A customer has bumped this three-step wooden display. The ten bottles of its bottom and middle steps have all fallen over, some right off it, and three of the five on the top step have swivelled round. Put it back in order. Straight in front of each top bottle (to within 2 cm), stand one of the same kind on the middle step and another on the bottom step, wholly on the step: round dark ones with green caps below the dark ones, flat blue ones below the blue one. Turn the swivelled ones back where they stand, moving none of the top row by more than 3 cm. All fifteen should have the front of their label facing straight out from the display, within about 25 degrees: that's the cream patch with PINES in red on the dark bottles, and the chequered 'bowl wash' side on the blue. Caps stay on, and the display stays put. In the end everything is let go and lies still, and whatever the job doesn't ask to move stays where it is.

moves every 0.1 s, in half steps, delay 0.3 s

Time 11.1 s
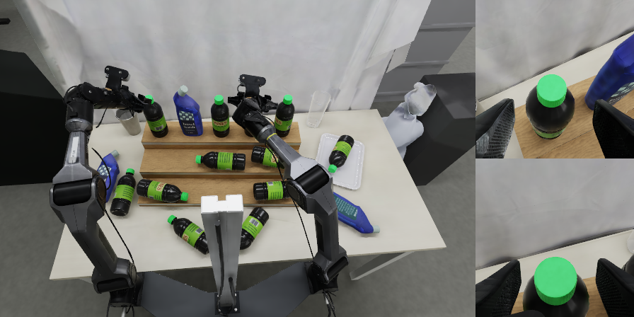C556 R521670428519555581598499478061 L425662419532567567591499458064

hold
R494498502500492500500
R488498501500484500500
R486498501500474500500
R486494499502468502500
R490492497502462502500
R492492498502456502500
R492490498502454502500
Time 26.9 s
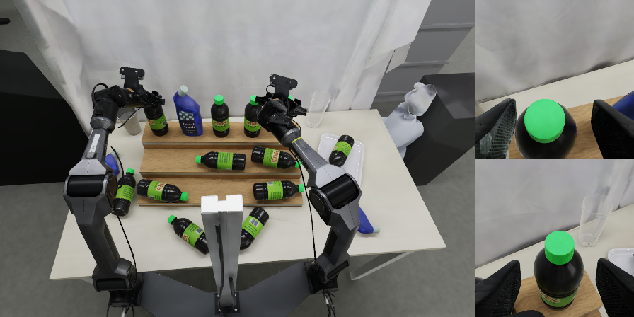C556 R545664417533555576592498461061 L430668429519566573597500474061

L496514506498506500500
L498514504
L498514504
L496514504496500498460
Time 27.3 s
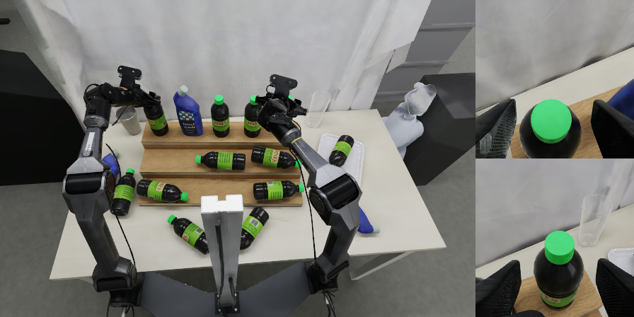C556 R545664417533555576592498461061 L429668429527566570593501464061

L496514504496498498460
L496512504498498498460
L498510502498500500476
L498508502498500500476
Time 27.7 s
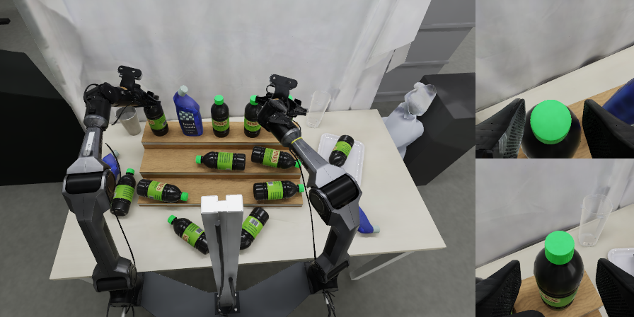C556 R545664417533555576592498461061 L429669429527566570593500463030

L500508502498500500476
L496498504502494498490
L494488504504486498490
L490468505508476498490
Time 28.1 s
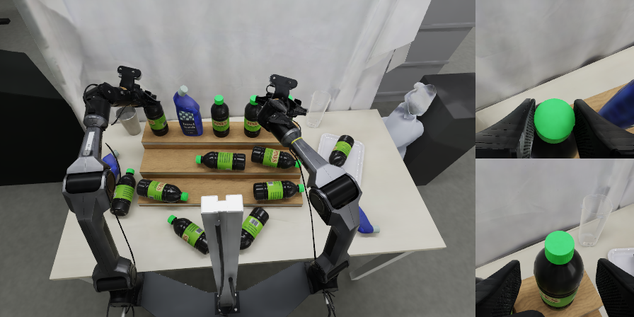C556 R545664417533555576592498461061 L428669429528566570593500463030

L488448507514470499490
L486436505518462499490
L484422501522456499490
L484424499520452497490
L486426495520452497490
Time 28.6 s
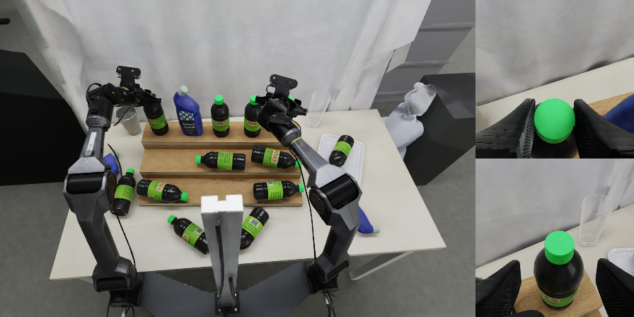C556 R545664417533555576592498461061 L428669430520566572597498475030

L488428493520452497490
L490430493520452499490
L492430492520454499490
L492432492520456499490
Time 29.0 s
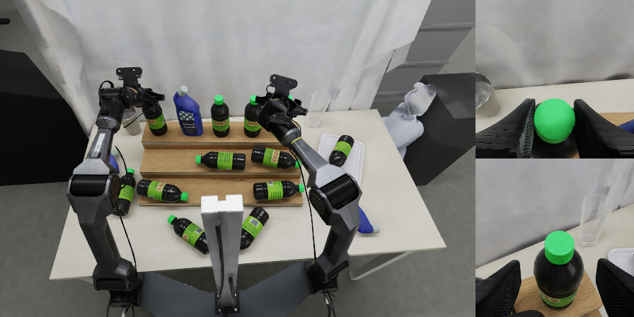C556 R545664417533555576592498461061 L425669430498567574600498504030

L494432494520462499490
L498432498520466499490
L502432500518474501490
L504432502518482501490
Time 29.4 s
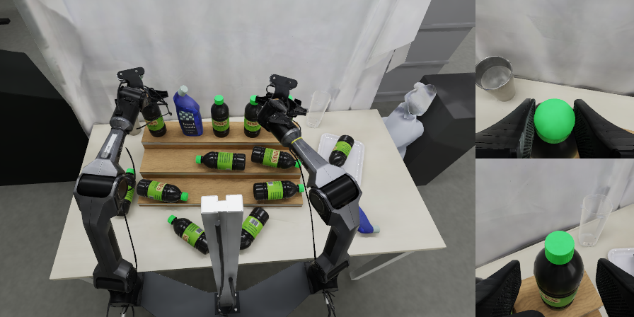C556 R545664417533555576592498461061 L424669428481567572596498527030

L502442502516490501490
L502454502514496501490
L502464502512498503490
L502474500510500503490
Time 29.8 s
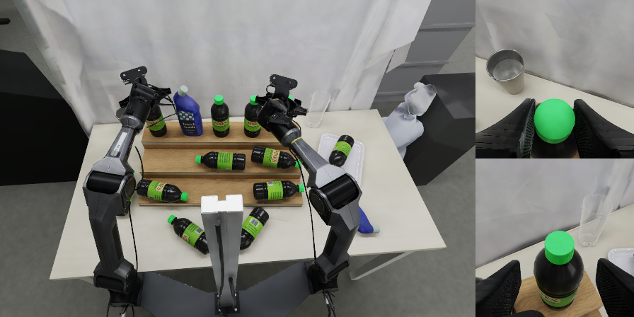C556 R545664417533555576592498461061 L425669428470567568591499541030

L504480500508500502490
L502486500506500502490
L502484500506500502490
L502490500
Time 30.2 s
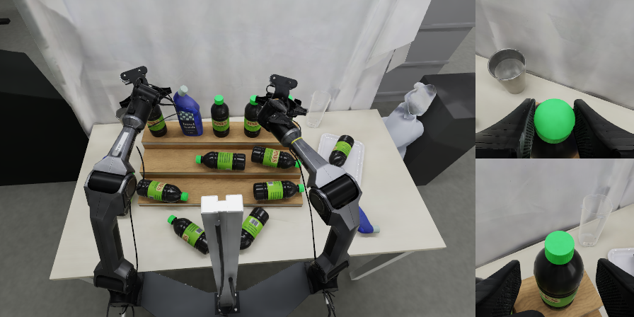C556 R545664417533555576592498461061 L425669428469567568591498542030

L502496500504502502490
L502502500502502502490
L502508500500500502490
L504508500
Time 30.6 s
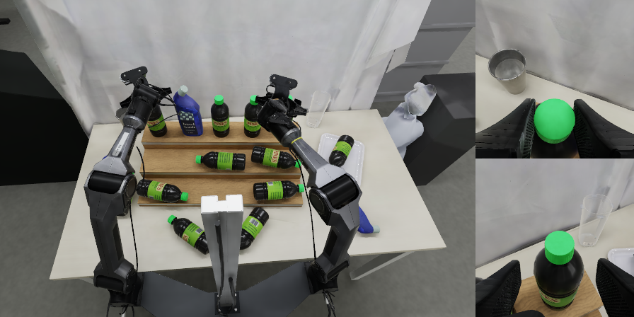C556 R545664417533555576592498461061 L425669428469566568590498543030

L504508500
L502506500
L502506500500500502532
L502508500500500502532
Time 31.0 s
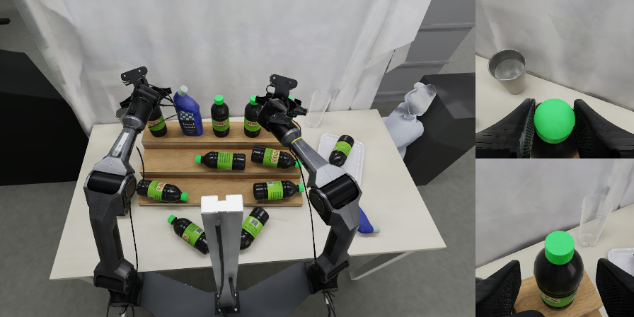C556 R545664417533555576592498461061 L425669428469566568590498543030

L502506500500500502525
L502496502502502500505
L504488502
L504488502
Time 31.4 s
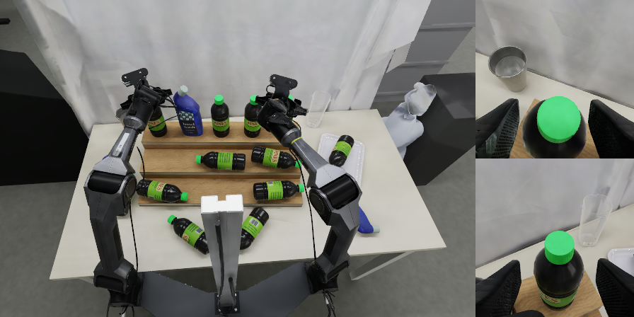C556 R545664417533555576592498461061 L425671427468568567590499543061

L502490500
L502490500
L500492500
L500492500
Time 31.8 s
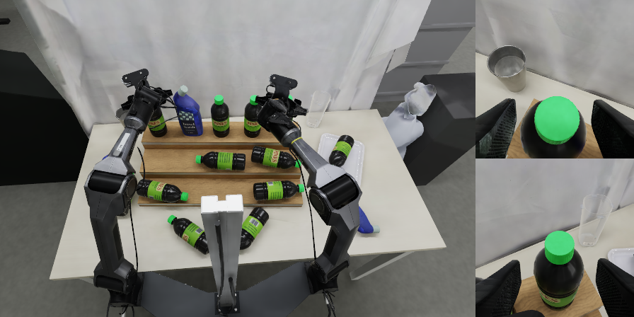C556 R545664417533555576592498461061 L425671428469567567590499543061

L500492500
L500494498
L500494498
L500496500
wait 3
R502502506 L502496494
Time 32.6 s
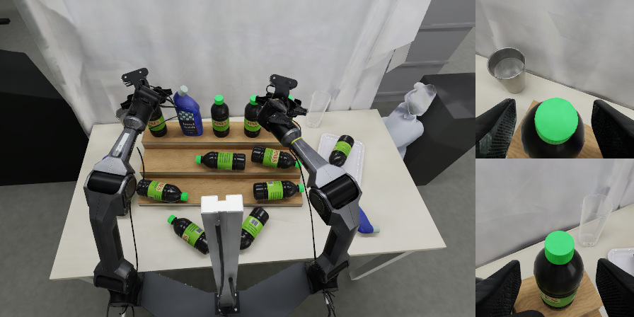C556 R545664417533555576592498461061 L425670428469566568591499542061

R503504514 L505490486
R509512527502500502500 L516482471496502500500
R510520537 L526480457492506500500
R512528543 L513502441478512499507
R516532545 L494524432466518498507
R514526539 L472546428460520498509
R512522533500502500500 L454556431458518498506
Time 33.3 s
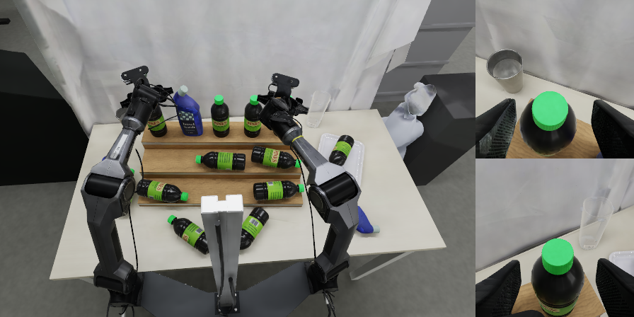C556 R547666421533555577592499461061 L429665423473567569592498539065

R505512520 L443560437460514498507
R499506512 L441560443462514498500
R498502508 L439564449466512500506
R498502506 L438566453468512498500
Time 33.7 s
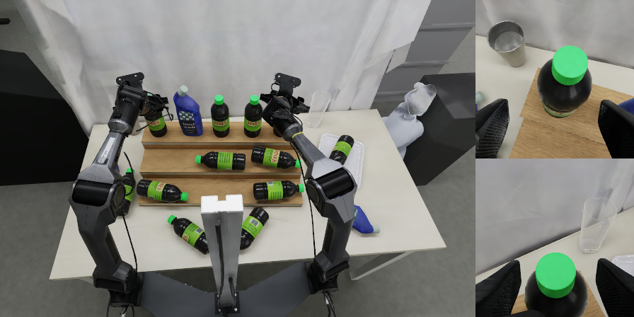C556 R550670426534555576592499460061 L423670413481580557596503528075

R500502506500500500460 L438566457470510498505
R500502506500500500460 L438566459470510498500
R500502504500500500460 L440568459470510498506
R500502502500500500477 L440572459470510498500
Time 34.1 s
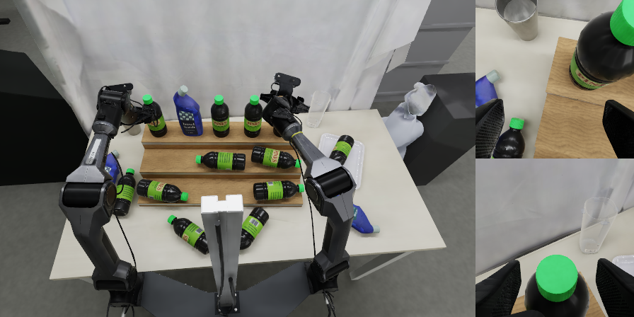C556 R550670426534555576592499460048 L413679407485588546598506520082

R500502502500500500477 L440578461470508496505
R500502502500500500477 L440582461470508496500
R496490504502492500490 L440582461472508496505
R492480506504484498490 L442580459472510494500
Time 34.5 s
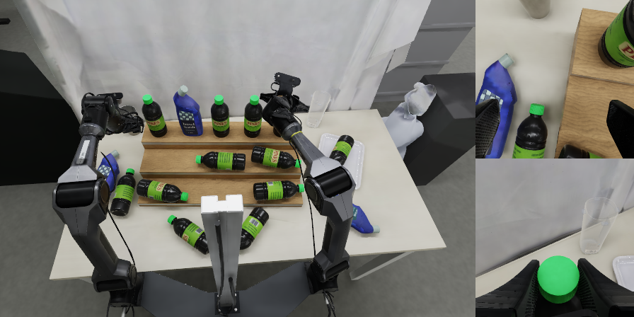C556 R550670427534555576592499460030 L403686402487592536599508514089

R486460505508472498490 L442580459474510495500
R484440503514464501490 L442580459474510495500
R480434499516456501490 L444580459474510495500
R476426497520450503490 L446580461476510495500
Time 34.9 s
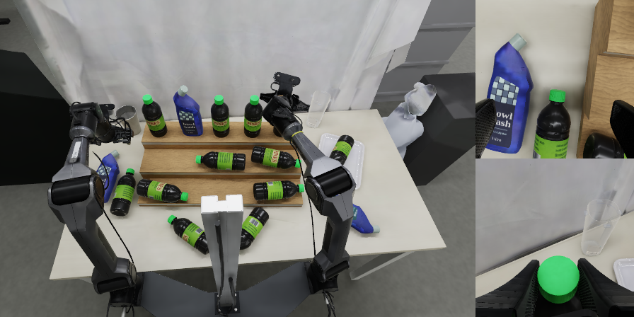C556 R549670428530555578594498465030 L393696397490596527599508508093

R474424497520446503490 L446580459476510493500
R474422495522444503490 L446582459476510493500
R480422495522460503490 L466562468482506493500
R486422495524464501490 L468562468482506493500
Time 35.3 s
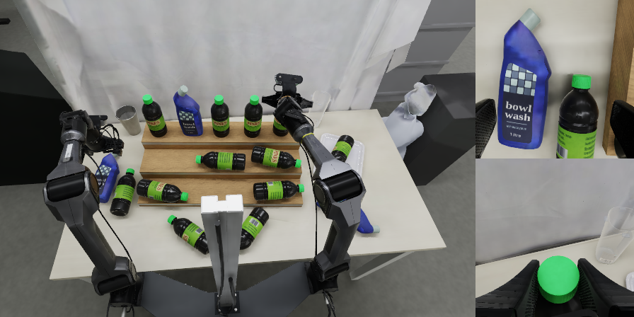C556 R548670428514556582599498484030 L384705393492598519600508502093

R490420497524464503490 L464568466480508493500
R490420497524470503490 L471558472482506493500
R490422497524470503490 L469564472482506493500
R490424497524470503490 L469566474482508493500
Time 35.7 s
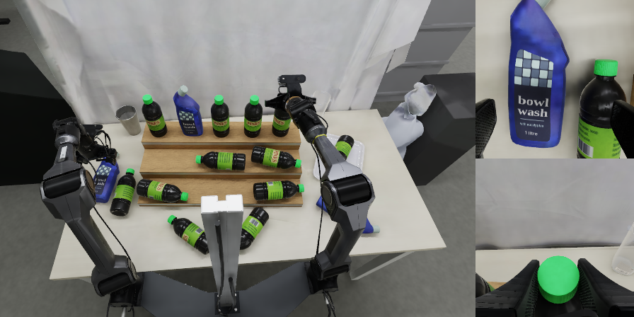C556 R547670428496556583600498507030 L377714389495599511600506497093

R490422497524474503490 L475556477484506493500
R490426495522470505490 L487536479488504495500
R490430495518464505490 L497518486492502496500
R490432495518456503490 L499510490
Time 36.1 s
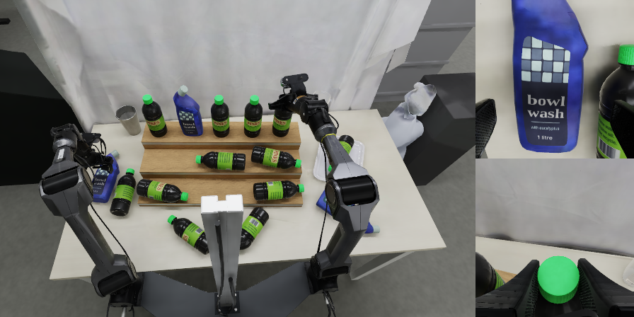C556 R546670427479556580596498527030 L371724386498600504600503492093

R486432497518454503490 L501510488494500498500
R488434499518458503490 L501512488494498498500
R488434499518462505490 L501512488494498498500
R492432500518470507490 L501512488494498498500
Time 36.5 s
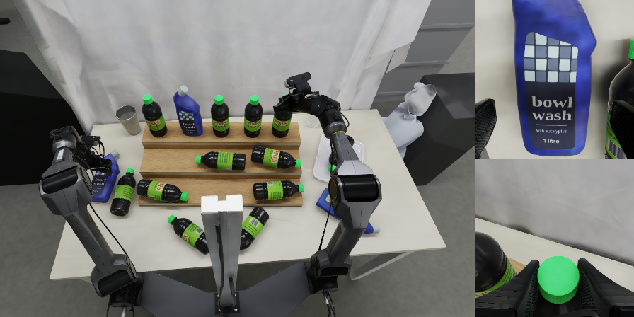C556 R546670426461557572588500548030 L370725386498600503599502490093

R494432500518476507490 L501510490
R494442500516486507490 L500506492
R492452498514492505490 L500502494
R490464497512496505490 L500502496
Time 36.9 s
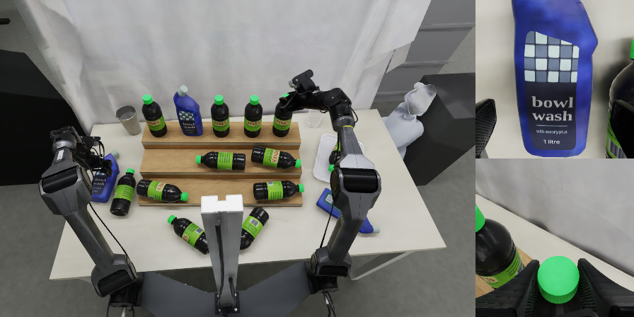C556 R546670427449557565578500562030 L370726386498600503600502490093

R490472497510498505490
R492478498506498504490
R492482498506500504490
R492482498506500504490
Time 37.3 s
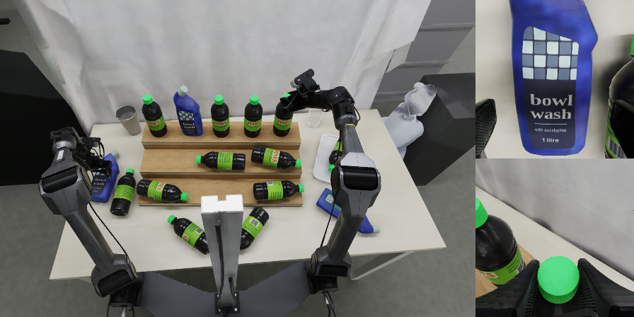C556 R546670427446556563575499566030 L370726385499600501600501491093

R492488498504500504490
R492494498
R492500498502498504490
R492504498500498504490
R492504498
R492504498
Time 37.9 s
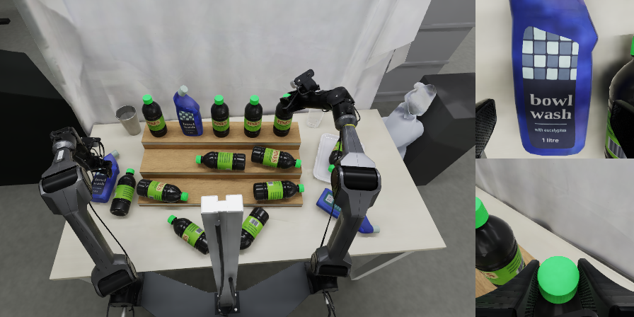C556 R546670427446556563575499566030 L370726385499600501600501491093

R492504498500498502533
R492504498500498502533
R492502498500498504525
R492500498500500504506
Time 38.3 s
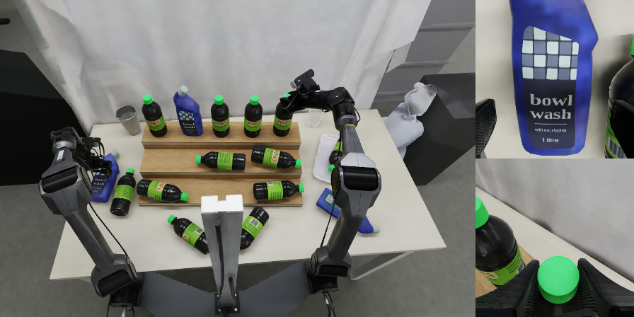C556 R546670427446555563575498566033 L370727385499600501600501491093

R494498498
R496496498
R498494498
R498494498
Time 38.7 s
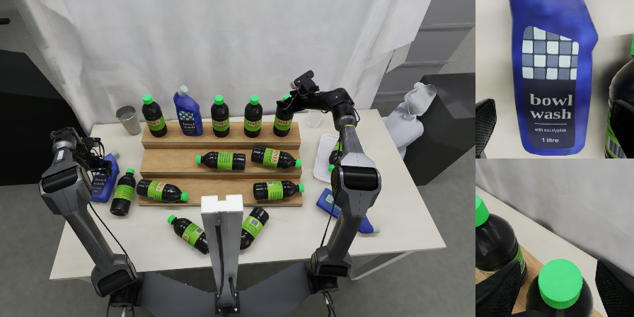C556 R546671427445555563575499566061 L370727385499600501600501491093

R500494498
R500494498
R500496498
hold
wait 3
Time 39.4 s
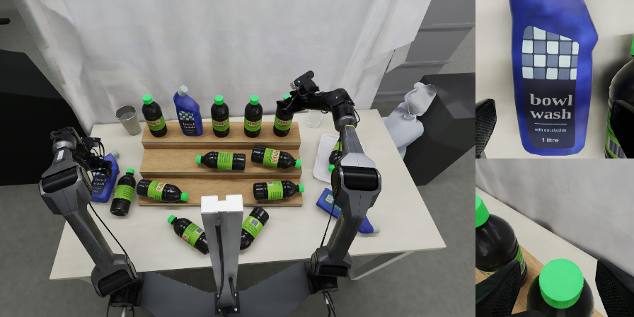C556 R546671426445555563575500566061 L371727385499600501600501491093

R502494494 L500508500
R507490486498498500500 L498518500
R517482477 L498538500
R526476469498500500500 L496552502
R539480452496512498506 L496560506
R541488440492524498506 L496562508
R540498432490530497508 L496550506504500500500
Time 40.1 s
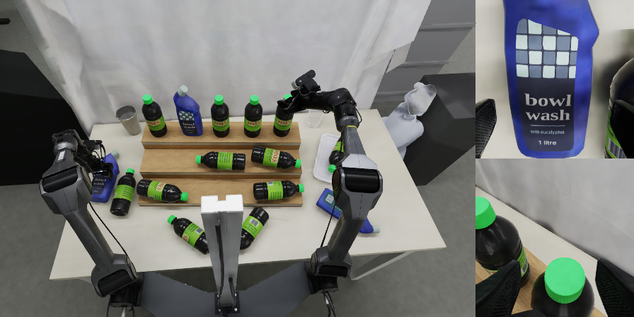C556 R547668424445554563575499566061 L371730383500600499600500491093

R540504430490534495505 L498540506
R538512428492532496507 L498522508
R536514428492532496505 L497510510
R534516428494530496506 L497502510
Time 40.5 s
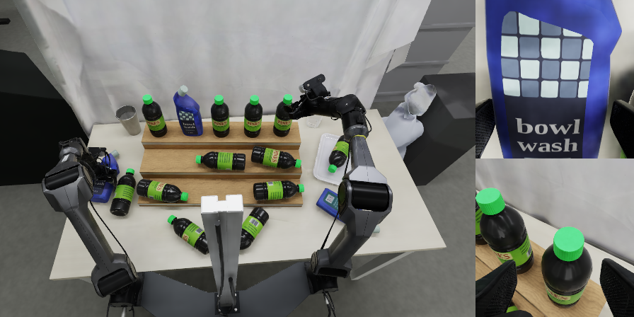C556 R552665414453557567582501557069 L371740383500600498600500492093

R532516430494530496505 L499498510
R528516429494528496507 L500498508
R526516429496526498505 L500498508
R526516427496526498506 L500500504502500500464
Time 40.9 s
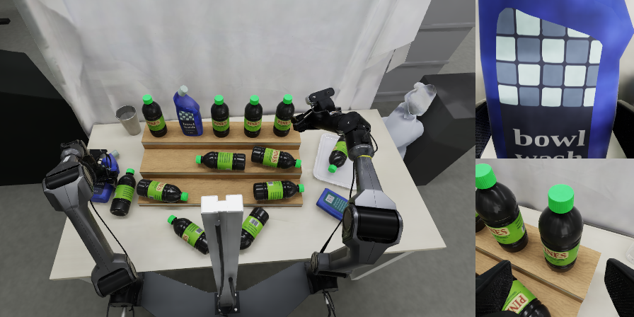C556 R558666401466560573591501541077 L371742383500600498600500492093

R528516427498526498500 L500498502500500500464
R528518427498526498500 L502498502500500500471
R528518429498524498500 L500498502500500500471
R528518429500524498500 L500498502500500500472
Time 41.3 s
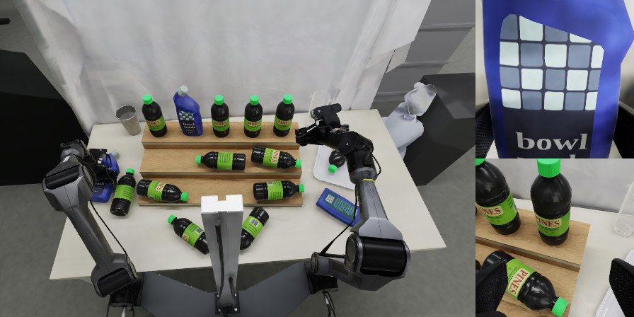C556 R562669387479562576597502525085 L370742383500600499600500492086

R528518427500524498500
R528518431502522498500 L502488502
R525514441502518498500 L502478502
R521512453502516498500 L500472502
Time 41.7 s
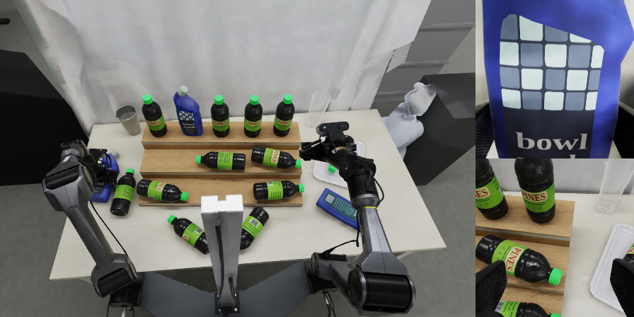C556 R566671374490562578599502512085 L370742383500600499600500492086

R516508473500510498500 L500472504
R513508477498508498500 L500462504
R511510479498506498500 L498454508
R511512477498508498500 L495448510
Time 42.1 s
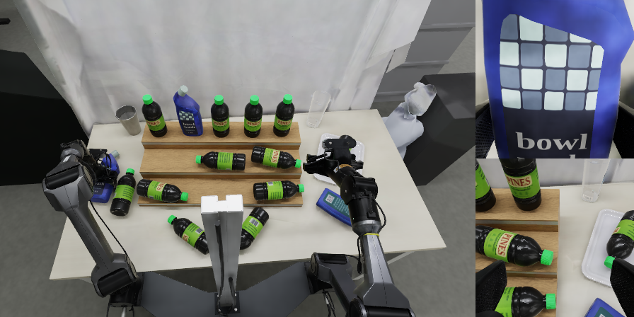C556 R569673366496561579600502503085 L371742383500600499600500492086

R511512479498508498500 L493444514506500504490
R511510481496506498500 L491442516510500505490
R511508483496504498500 L491440516510500507490
R509510482496504498500 L491438516510502507490
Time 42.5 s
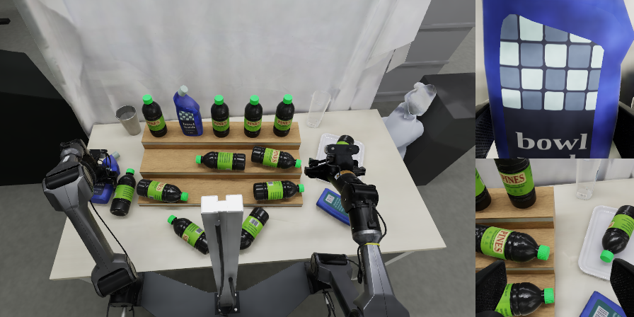C556 R571673362499560580600503499085 L372741382502600496600498492086

R509510482498506496500 L491440516510500505490
R509510488 L491446516508500504490
R508506494 L491452516508500504490
R506504498 L491456514508500504490
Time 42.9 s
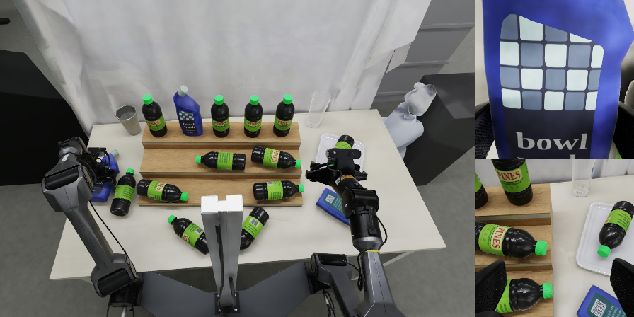C556 R571674359501560580600503497085 L372738382502600496600498491086

R504504500 L491458514508500504490
R504504500 L491460514510500507490
R502504500 L491460514510500507490
R502504500 L493466512508500504490
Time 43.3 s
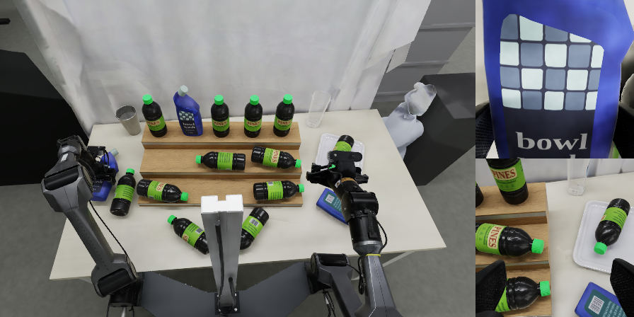C556 R572674358503559580600503494085 L371737382502600496600498491086

L494478508
L496490504
hold
hold
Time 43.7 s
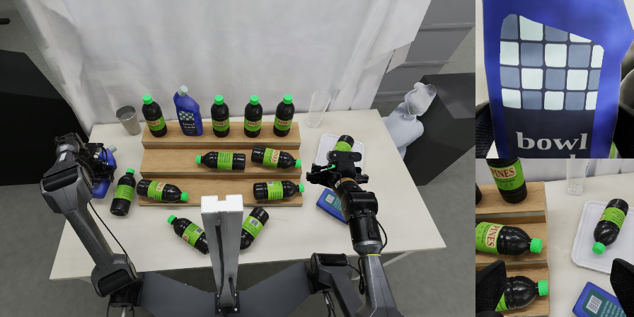C556 R572674358504560580600501495085 L371732384500600500600500491086

hold
L500490492500492500490
L501482486498486500490
L504468472498474500490
L506460458496466500490
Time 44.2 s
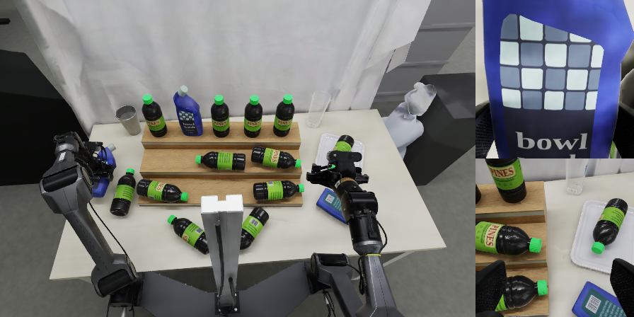C556 R572674358504560580600501495085 L370732384500600500600500491086

L515460443496458500490
L522462433496454500490
L528472425496450500490
L532478424496450500490
